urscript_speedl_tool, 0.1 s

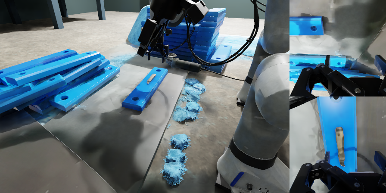R 69 354 955, 0 100 1, 89 0 -46, 88. L 4 152 507, -37 91 18, -39 2 -92, 87. Camera 501, 0 54 84, 100 0 0

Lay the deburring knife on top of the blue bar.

speedl(in_tool([0.074, 0.103, -0.135, 0.00, 0.00, 0.45]), a=5) # right
rq_move(0) # right
speedl(in_tool([0.000, 0.000, 0.000, 0.00, 0.00, 0.00]), a=5) # left
rq_move(0) # left
